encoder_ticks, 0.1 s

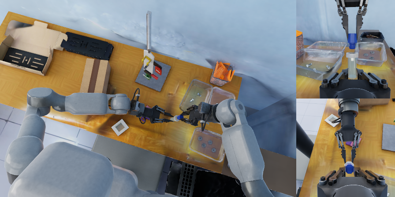R joints 36 12 -77 102 32 -11 -73, 389 -249 165, -6 49 -87, 99 13 0, 21. L joints 12 -62 56 -94 -44 10 12, 385 -216 87, 13 -92 -36, -99 -14 0, 22. Camera 123 -169 1282, 26 9 -96, 31 -95 0
2459,2182,1171,3211,2410,1920,1220,21,2187,1344,2689,984,1548,2158,2189,22

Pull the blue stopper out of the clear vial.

2466,2178,1173,3217,2398,1902,1212,0,2187,1344,2689,984,1548,2158,2189,0
